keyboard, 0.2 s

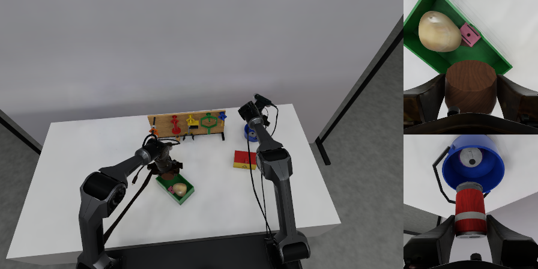R 255 907 697, 39 82 42, -75 1 66, 40. L -168 938 432, 2 100 4, -100 2 -2, 62. Camera 1042, -2 83 56, 100 2 0

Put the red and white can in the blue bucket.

R> d6 f2 w7 i2 e2 l1 x16 L> x18
